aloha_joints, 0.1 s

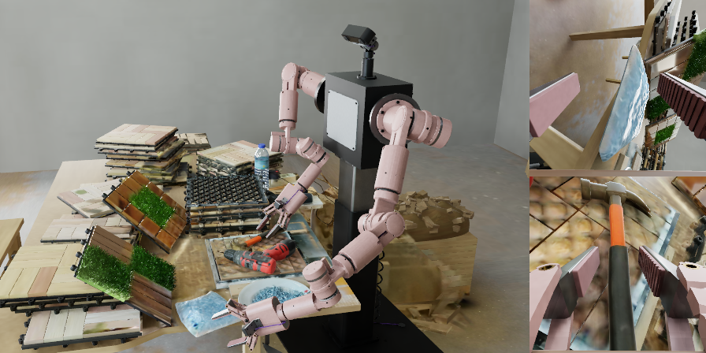R joints -65 122 34 -72 -34 86 46, 336 23 60, 70 7 -72, 37 -89 27, 44. L joints -111 -70 80 -40 -97 47 5, 624 467 15, 70 -53 -48, 38 -30 88, 80. Camera 944 1675 908, -32 -88 -34, -94 35 0
[-1.929, -1.214, 1.388, -0.697, -1.692, 0.822, 0.083, 0.99, -1.128, 2.122, 0.591, -1.251, -0.595, 1.507, 0.800, 0.55]

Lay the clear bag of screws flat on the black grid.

[-1.944, -1.226, 1.402, -0.691, -1.681, 0.804, 0.070, 1.00, -1.127, 2.128, 0.583, -1.289, -0.594, 1.555, 0.779, 0.56]
